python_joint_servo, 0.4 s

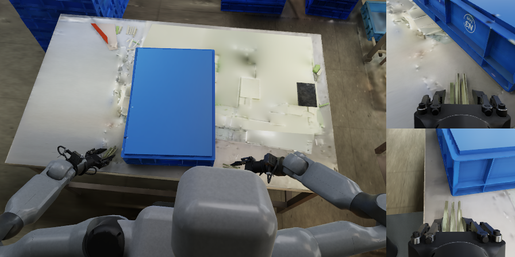R joints 24 16 -96 107 45 2 -34, 355 -145 33, 8 71 -70, 100 -10 1, 37. L joints 126 -11 -57 -100 -56 7 17, 385 418 13, 60 -34 -72, -50 -87 0, 52. Camera -34 6 1282, 42 3 -91, 9 -100 1
right.servo_j([0.424, 0.273, -1.667, 1.859, 0.788, 0.031, -0.595])
right.gripper.move(0.037)
left.servo_j([2.198, -0.197, -0.998, -1.754, -0.984, 0.126, 0.298])
left.gripper.move(0.052)

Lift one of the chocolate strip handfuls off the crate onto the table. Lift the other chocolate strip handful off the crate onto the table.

right.servo_j([0.350, 0.305, -1.639, 1.813, 0.779, 0.059, -0.588])
right.gripper.move(0.058)
left.servo_j([2.198, -0.196, -0.994, -1.755, -0.985, 0.123, 0.294])
left.gripper.move(0.058)
